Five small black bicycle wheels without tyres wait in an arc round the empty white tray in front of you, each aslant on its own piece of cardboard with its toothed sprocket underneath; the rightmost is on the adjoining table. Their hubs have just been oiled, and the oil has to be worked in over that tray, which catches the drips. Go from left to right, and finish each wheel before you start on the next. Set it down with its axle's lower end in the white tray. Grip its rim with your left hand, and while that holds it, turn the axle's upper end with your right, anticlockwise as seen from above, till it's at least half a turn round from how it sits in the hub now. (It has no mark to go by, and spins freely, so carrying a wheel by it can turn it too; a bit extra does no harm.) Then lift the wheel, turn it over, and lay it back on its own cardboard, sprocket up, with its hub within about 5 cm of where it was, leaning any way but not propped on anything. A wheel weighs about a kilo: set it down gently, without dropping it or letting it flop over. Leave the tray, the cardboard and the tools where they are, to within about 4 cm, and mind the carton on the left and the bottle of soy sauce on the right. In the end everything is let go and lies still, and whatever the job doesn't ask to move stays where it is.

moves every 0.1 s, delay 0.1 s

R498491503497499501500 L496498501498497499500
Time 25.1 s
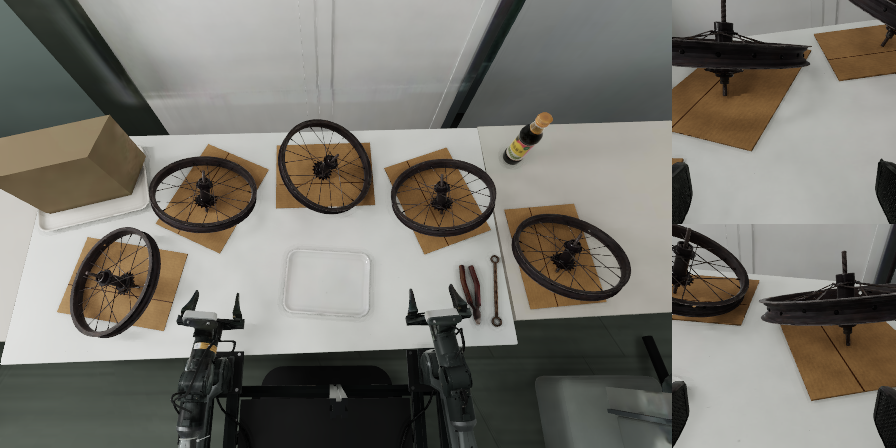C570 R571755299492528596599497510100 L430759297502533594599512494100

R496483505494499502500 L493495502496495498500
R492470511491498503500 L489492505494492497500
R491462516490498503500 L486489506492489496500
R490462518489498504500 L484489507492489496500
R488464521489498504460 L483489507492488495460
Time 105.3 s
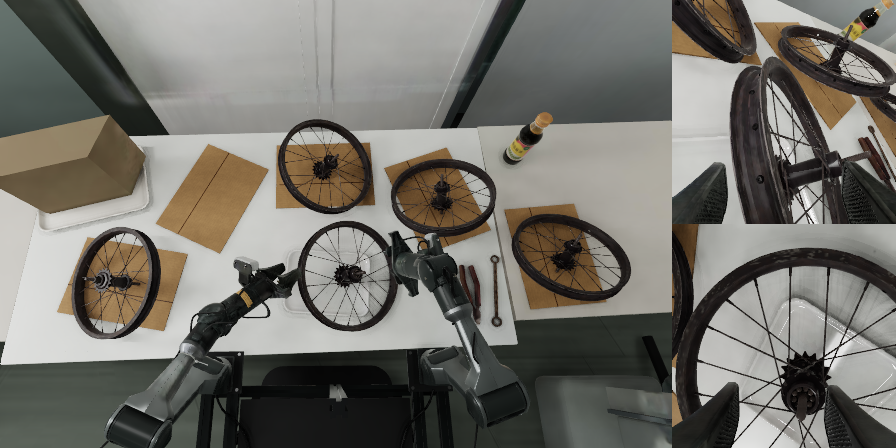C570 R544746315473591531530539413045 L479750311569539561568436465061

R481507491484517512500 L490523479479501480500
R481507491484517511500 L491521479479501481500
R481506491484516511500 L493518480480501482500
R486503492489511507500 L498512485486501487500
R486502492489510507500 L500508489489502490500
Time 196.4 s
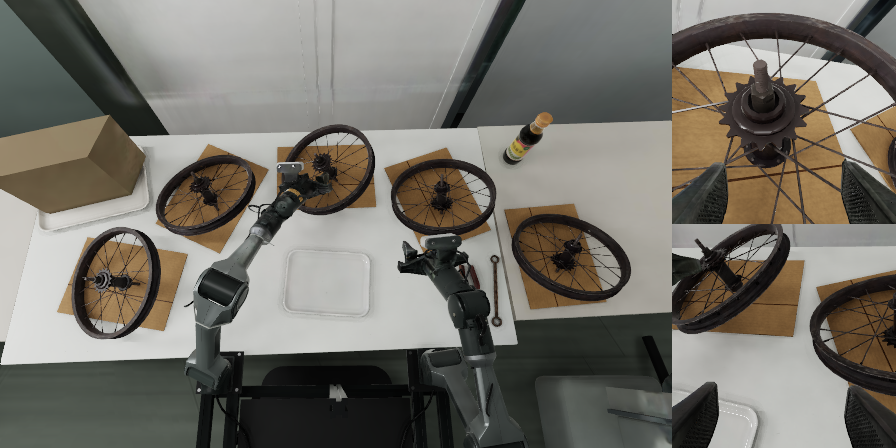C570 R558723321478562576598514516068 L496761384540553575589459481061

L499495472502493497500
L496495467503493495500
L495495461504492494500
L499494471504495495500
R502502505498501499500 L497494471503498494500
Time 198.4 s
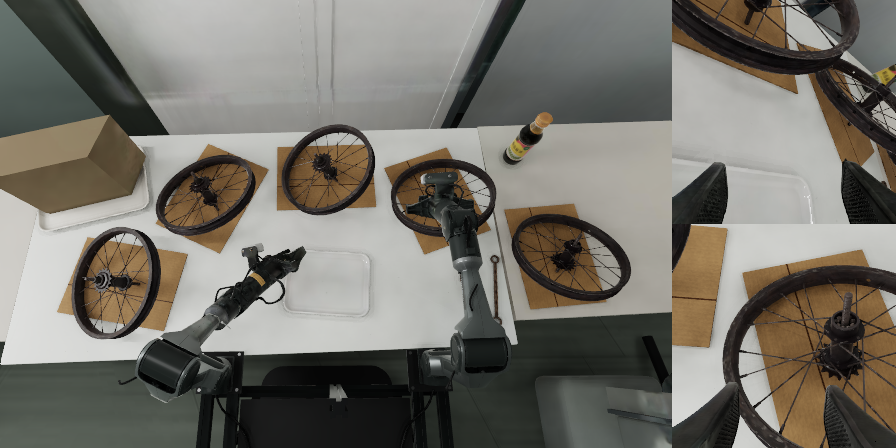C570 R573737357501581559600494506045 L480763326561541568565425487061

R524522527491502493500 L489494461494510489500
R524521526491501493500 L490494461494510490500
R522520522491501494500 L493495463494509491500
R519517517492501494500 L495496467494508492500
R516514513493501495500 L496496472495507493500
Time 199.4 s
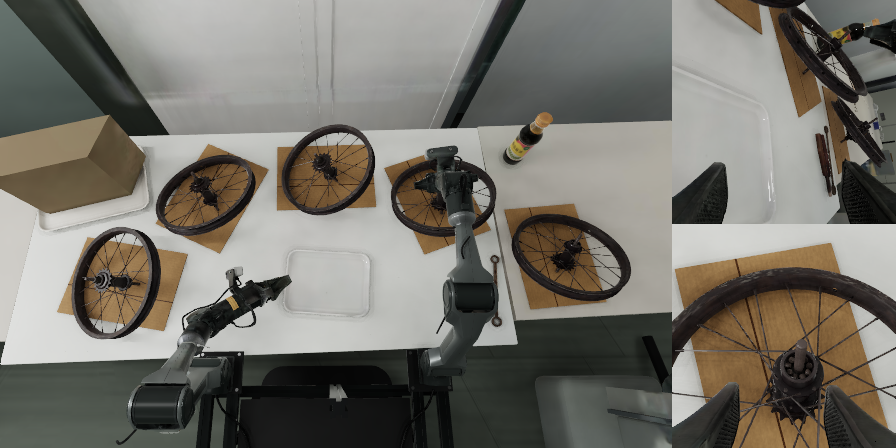C570 R584748376513587548598482505045 L474759307577534554547413488061

R509507501496501498500 L500499487498502497500
R509508501496501498500 L500499487497503497500
R509508501496501498500 L500499487497503497500
R508506499496501498500 L500500489498503498500
R506504497497500499500 L501500491
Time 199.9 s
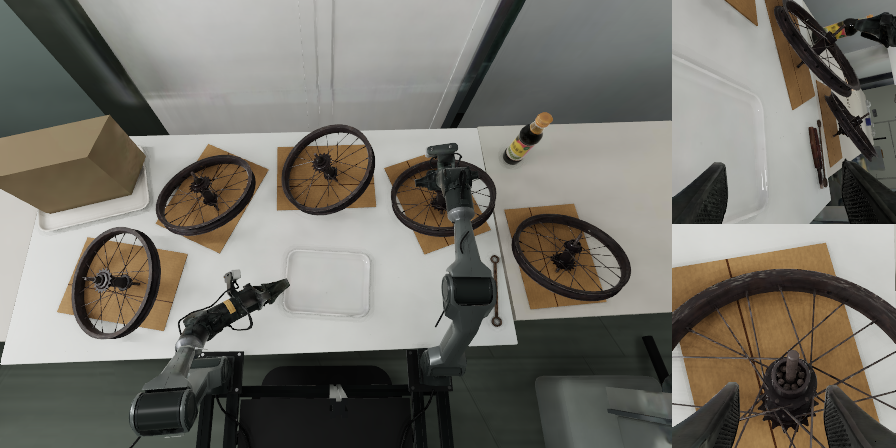C570 R585750378515587547598480505045 L473758304579533552545411489061

R505503495497500499500 L501501493
R505502495 L501501494
R504503495 L502501494
R504502495 L502501495
R503502496 L502500496
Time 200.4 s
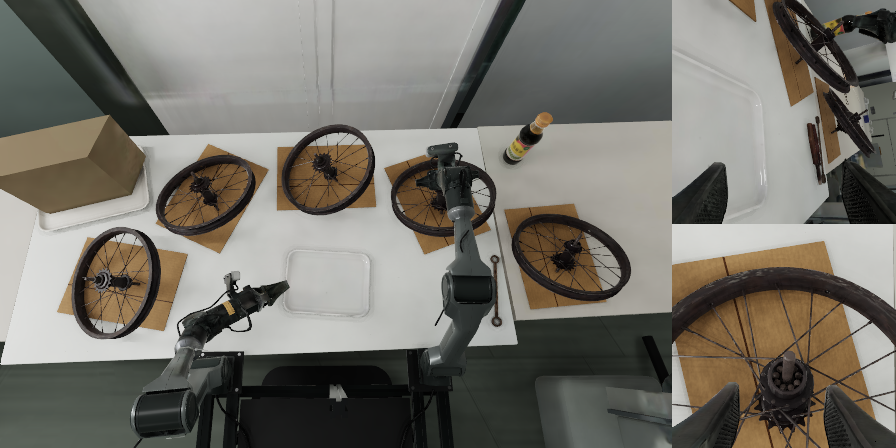C570 R586750378516587546598479505045 L473758303579533551544411489061

R502502497 L501500497
hold
hold
hold
hold
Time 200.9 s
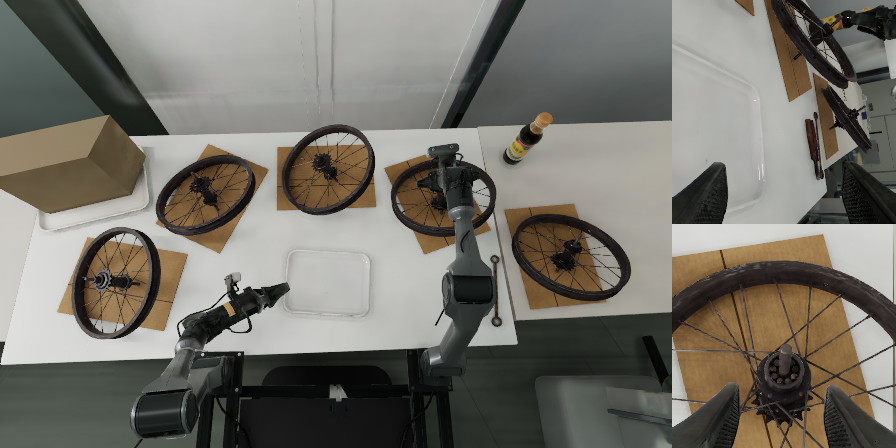C570 R587751378516588545598479506045 L474758302580533550544411489061

R502509504
R504517507
R506525511500501501500
R506530515
R505528514
R503523512
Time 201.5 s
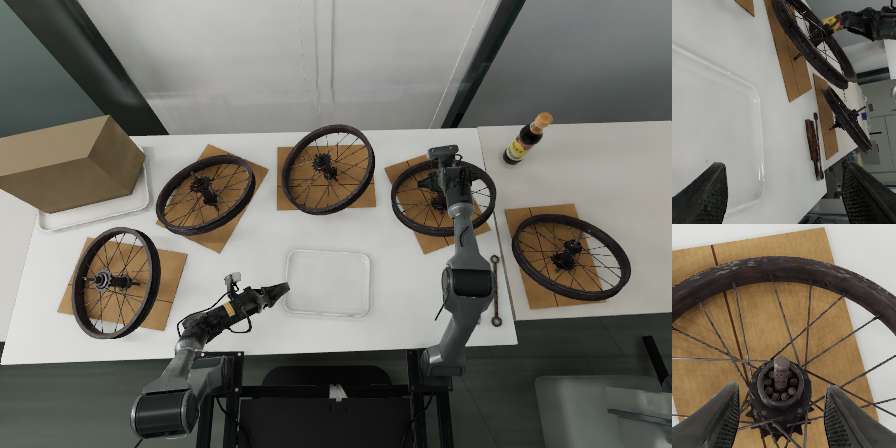C570 R589758380516589543598479505045 L474758302580533550544411489061

R502518510
R502515509
R502510506502500500460
R501506504501500500460
R500502503501500500472
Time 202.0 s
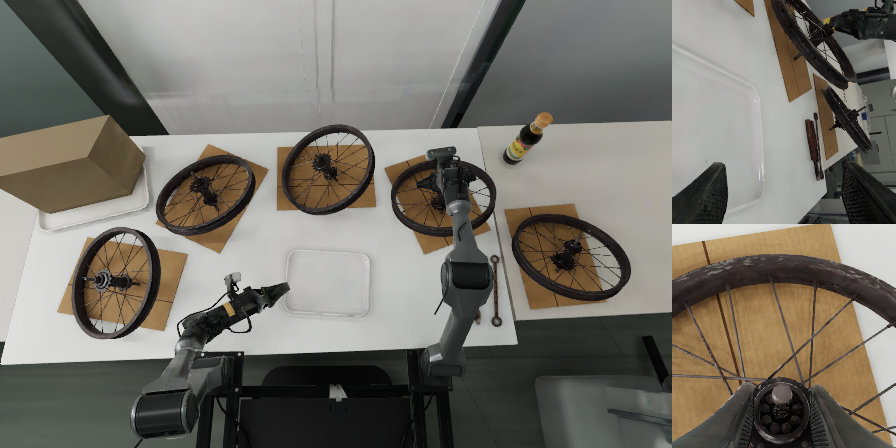C570 R590765383516589543598479505019 L474758302580533550544411489061

R499501502501500501492
R500501502501500500492
R500501502501500500492
R500494504503500500492
R500486506505500500492
R500480507507500499492
R500474509508499499492
R500466509508499499492
R501458509509499499492
R501451508509499499492
R500443507509499498492
R500445507510499498492
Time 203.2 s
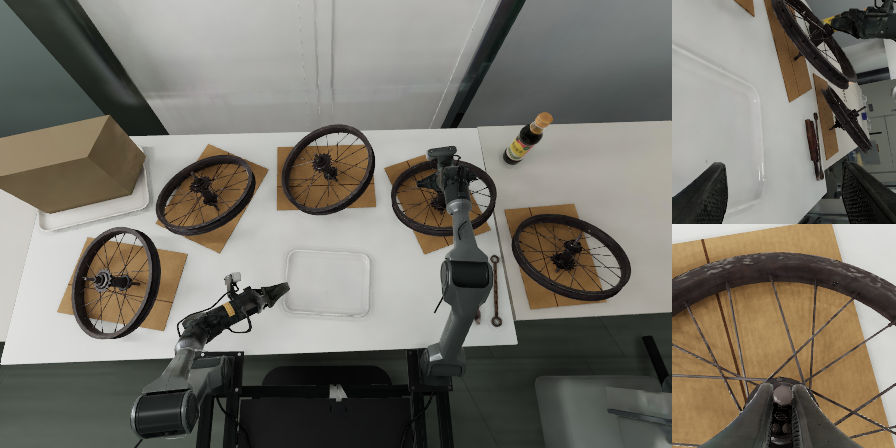C570 R590764383516590541598480505009 L474758302580533550544411489061

R500447509511499498492
R500449511513498498492
R500450512514498498492
R500451511514498498492
R500451511514498498492
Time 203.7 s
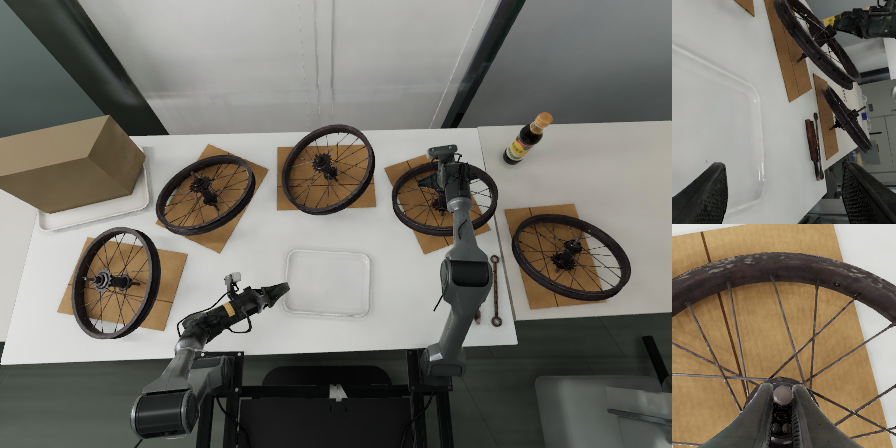C570 R590763382516591539598480505009 L474758302580533550544411489061

R499454511513498498492
R500462509511499499492
R500476506507499499492
R500492503
R500503501
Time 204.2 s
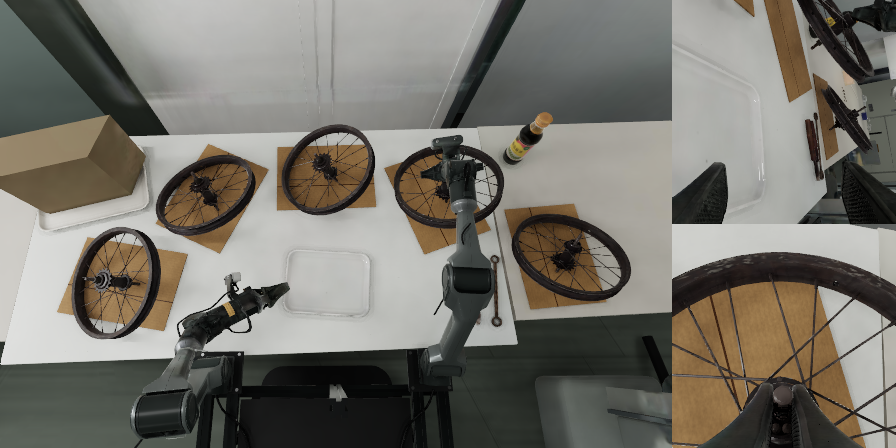C570 R590750386517585550598478504009 L474758302580533550544411489061

R500507500
R500506500
R500506500
R500505500
R500503500
hold
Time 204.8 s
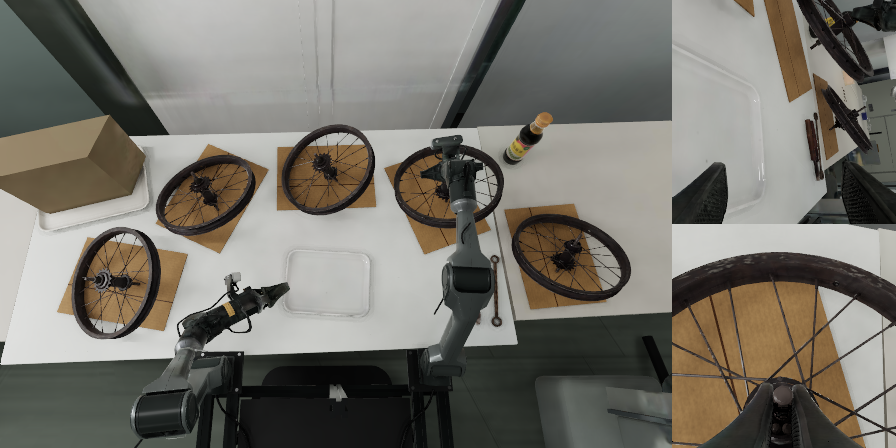C570 R590751386517585549598478504009 L474758302580533550544411489061

hold
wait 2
R499494491501500502492
R498489483502499503492
R496483473504499506492
R493476467507498507492
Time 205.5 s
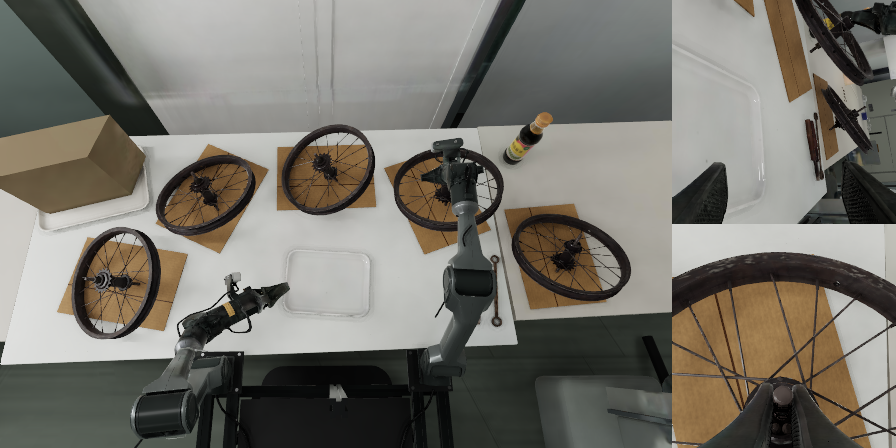C570 R590751382515586548598480505009 L474758302580533550544411489061

R492473468508498508492
R488474469509498508492
R484477469510498509492
R480480467510497511492
R484486478508498509492
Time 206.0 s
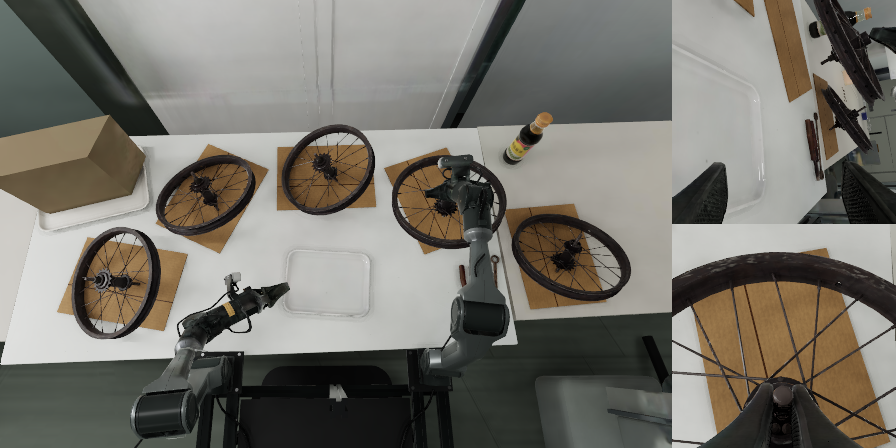C570 R587742367505583555599490507009 L474758302580533550544411489061

R481488479508499509492
R478488478510499509492
R475487473511498511492
R480489482509499509492
R477491484509499510492
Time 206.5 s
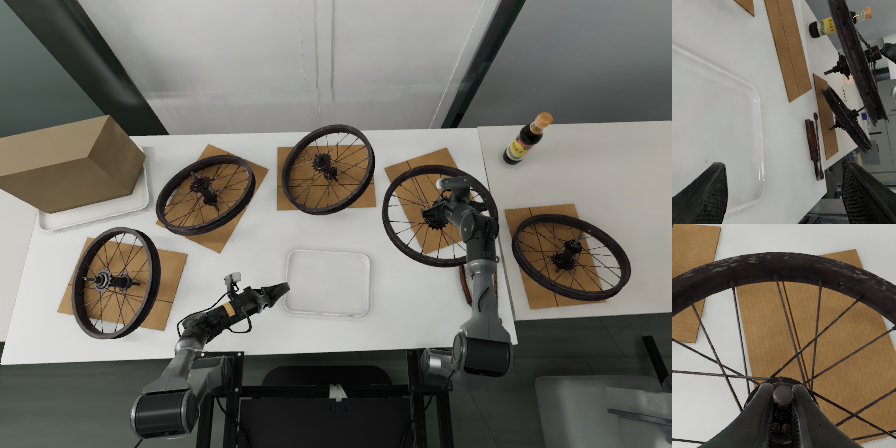C570 R580738353494578562599499511009 L474758302580533550544411489061

R473492483510499511492
R468492479511498512492
R473493486508499510492
R471494486508499511492
R468495485509499512492
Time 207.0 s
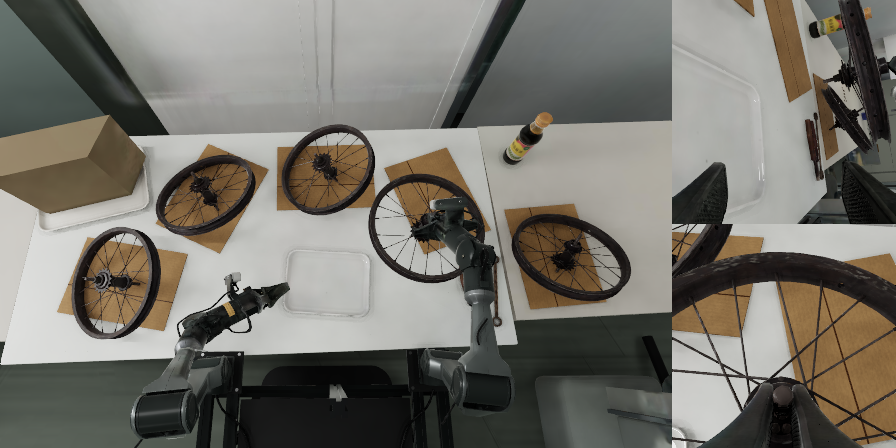C570 R571736343484572567599507516009 L474758302580533550544411489061

R465496482510499514492
R473496489508500512492
R472497488508499512492
R470498486508499513492
R466498483509499514492
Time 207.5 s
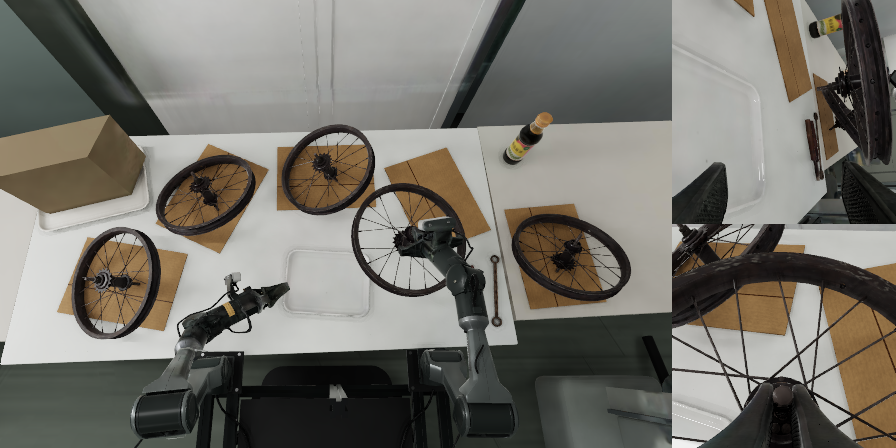C570 R560737333474564572596515522009 L474758302580533550544411489061

R473497490507500512492
R473498489506499513492
R472499487507499513492
R468500483508499514492
R476498489505500512492
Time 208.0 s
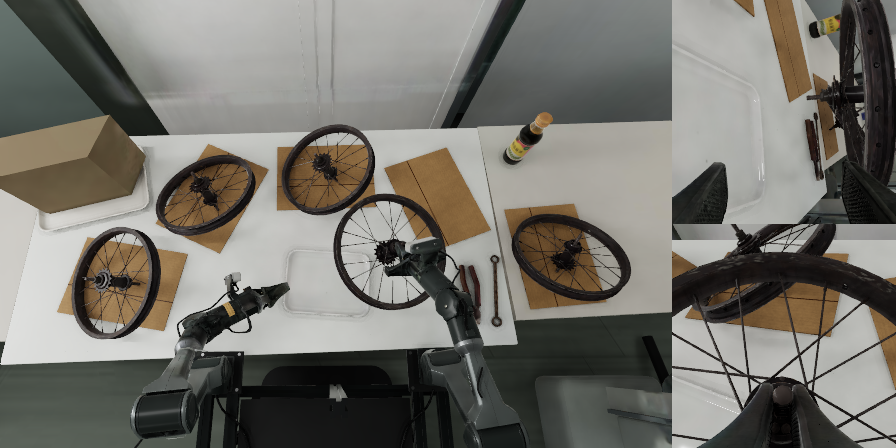C570 R548739324463555575593521531009 L474758302580533550544411489061

R476501490504500513492
R473503489504499513492
R469504487505499514492
R477501492503500512492
R480502497501502510492
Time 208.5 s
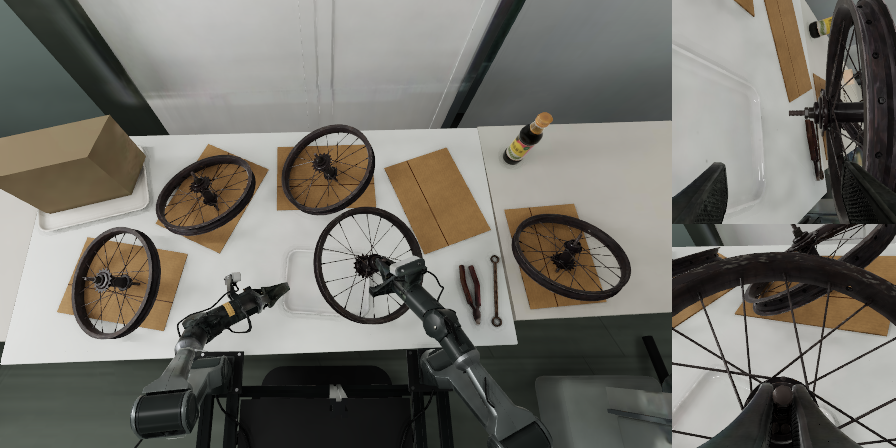C570 R536743314450547573587527542009 L474758302580533550544411489061

R482502502501503508492
R483502505501504507492
R484504505500504506492
R487505504499504506492
R493503506499504505492
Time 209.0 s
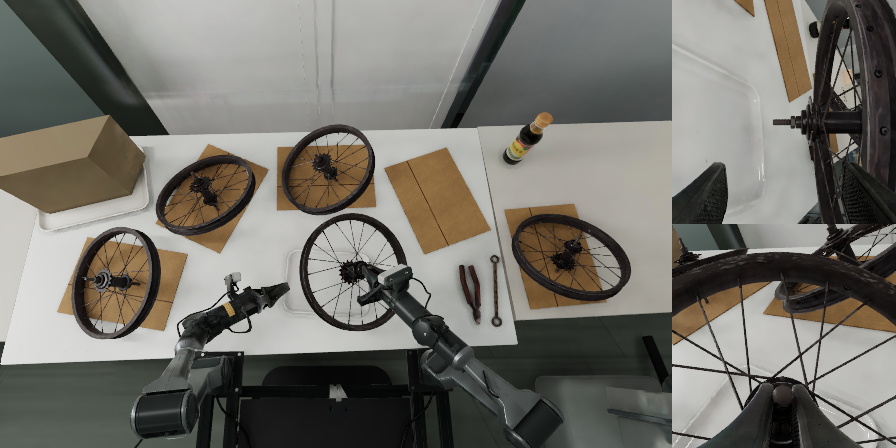C570 R527745311445542572583530546009 L474758302580533550544411489061

R495503507499504504492
R494502507500504503492
R493502507500504502492
R494503507500504502492
R495503507500504502492
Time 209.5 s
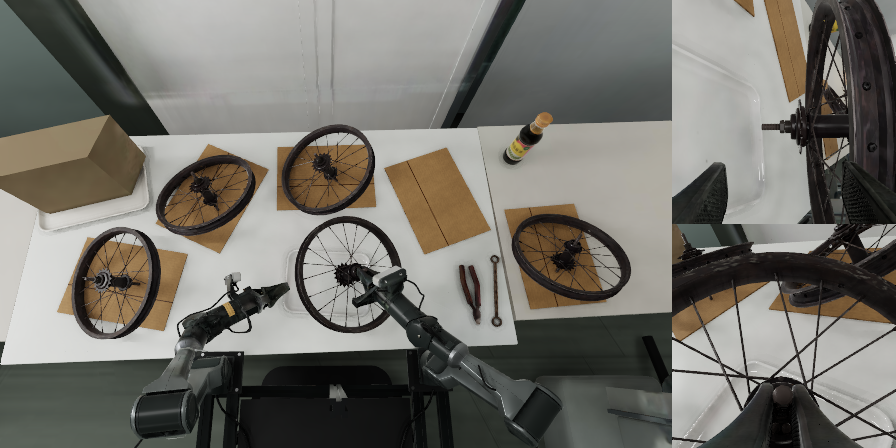C570 R524748310444543571583532546009 L474758302580533550544411489061

R495502508500504502492
R497500508500504503492
R499498508501504503492
R499497507501504503492
R500497508501504502492
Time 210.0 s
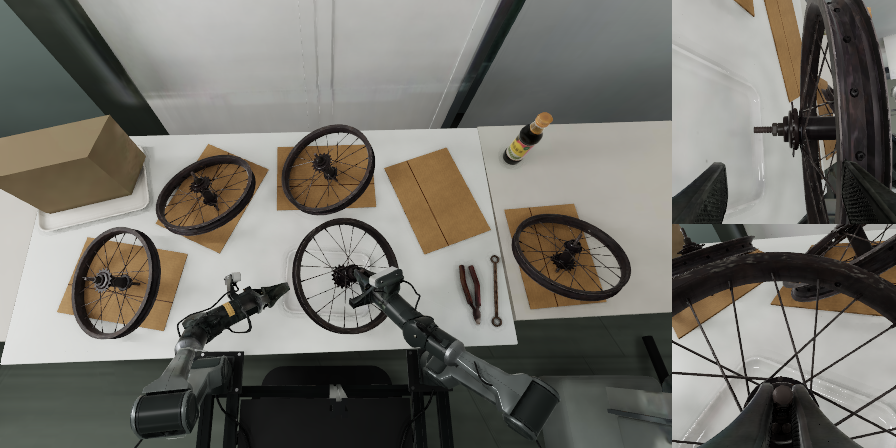C570 R523750310444544571583532545009 L474758302580533550544411489061

R500497508501504502492
R500497508501504502492
R500497506501504502492
R500496505500503502492
R500496503
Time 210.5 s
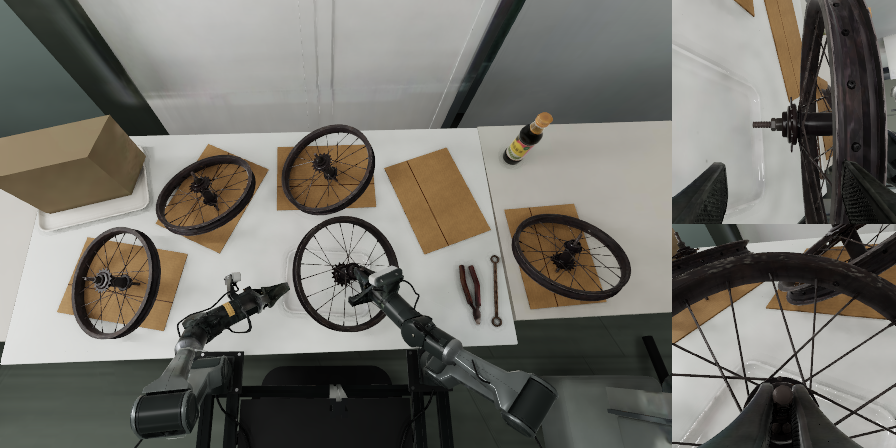C570 R523750311446543573584533543009 L474758302580533550544411489061

R499497501
R499498500
hold
hold
hold
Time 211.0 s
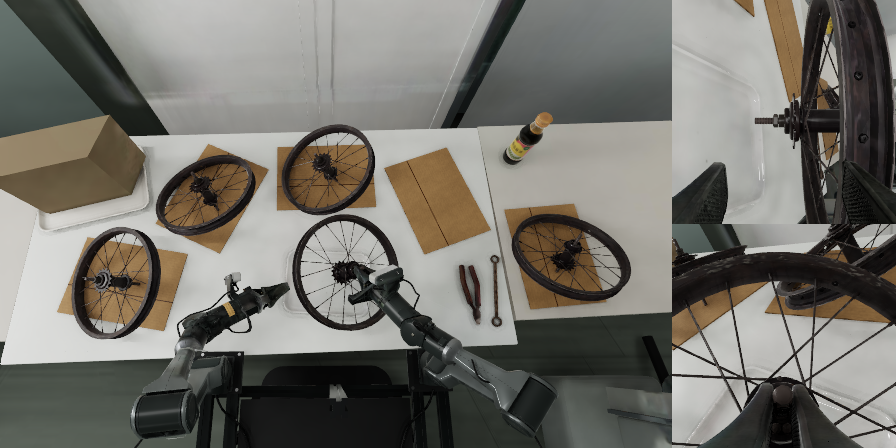C570 R523749312447542573584533542009 L474758302580533550544411489061

hold
hold
R500503500
R500506500
R499512500
R500517500
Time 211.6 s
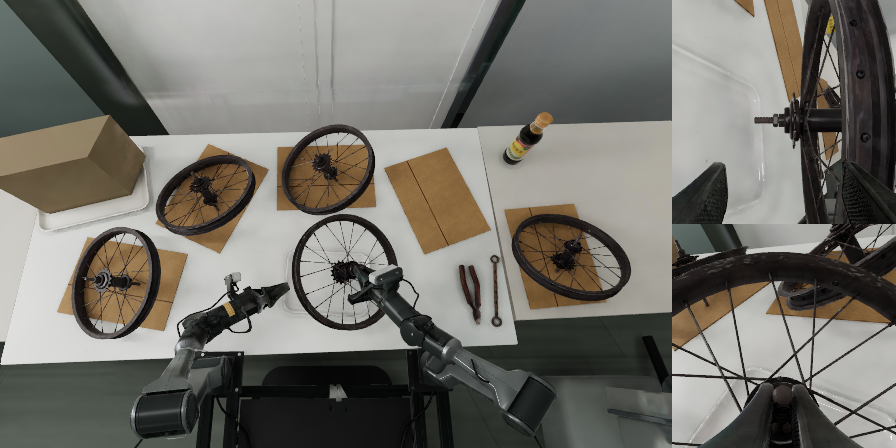C570 R523749312446542573584534543009 L474758302580533550544411489061

R502524500501500500492
R502527499
R502519499
R501515499
R500511500503500502492
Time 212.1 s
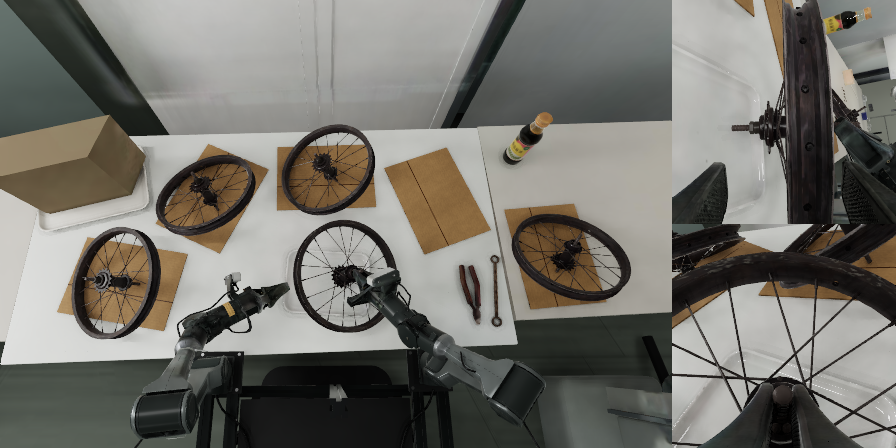C570 R523759312447545572584533542009 L474758302580533550544411489061

R501508501503501502492
R501508500503500502492
R501508500
R501508499
R502505499
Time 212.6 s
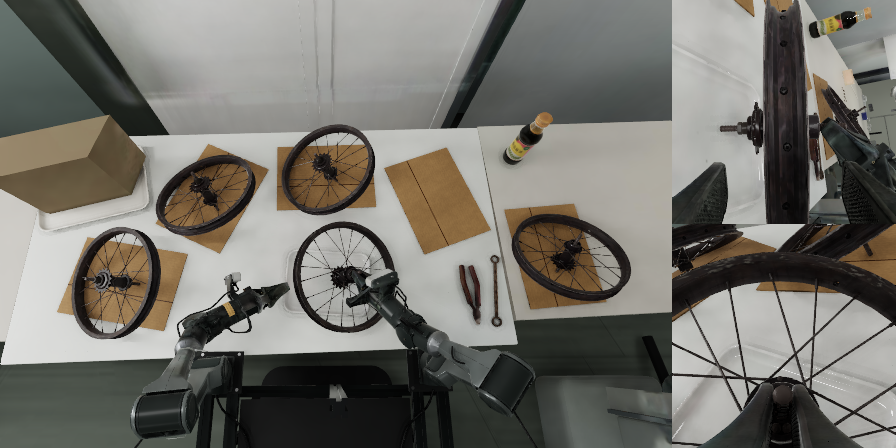C570 R522762312446544572584533542009 L474758302580533550544411489061

R504505498502500500492
R504506497501500500492
R505506497
R505506497
R505506496
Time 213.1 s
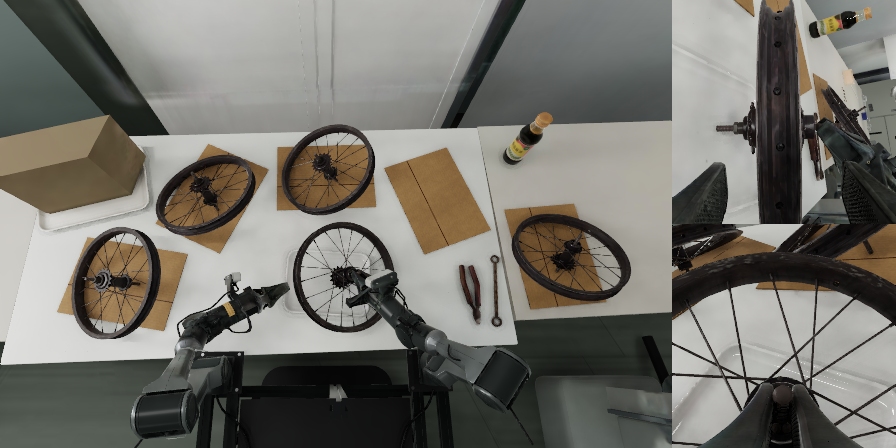C570 R522764312446544572584534542009 L474758302580533550544411489061

R505506497
R505505497
R505505497
R504505497
R503504498
